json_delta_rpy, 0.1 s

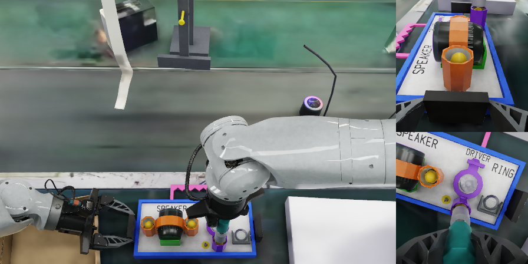R 270 -50 161, 0 0 -100, 30 -95 0, 24. L 304 165 40, 0 -87 -50, -100 0 0, 56. Camera 0 11 855, 58 -1 -81, 0 -100 1

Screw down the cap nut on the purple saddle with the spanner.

{"right": {"grip": 0.00}, "left": {"grip": 0.18}}
